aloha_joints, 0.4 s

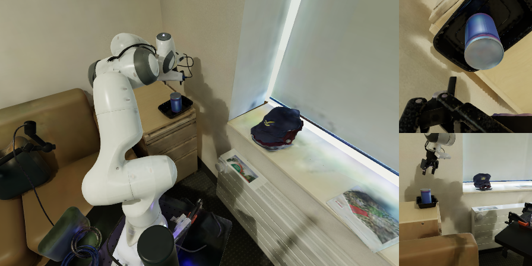R joints 40 41 -24 -86 23 143 -14, 745 285 229, 32 12 -94, -36 93 0, 88. Camera -252 -319 938, 66 29 -70, 40 -92 0
[0.695, 0.710, -0.412, -1.494, 0.397, 2.498, -0.247, 1.00]

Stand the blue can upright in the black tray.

[0.690, 0.720, -0.409, -1.482, 0.401, 2.496, -0.247, 1.00]
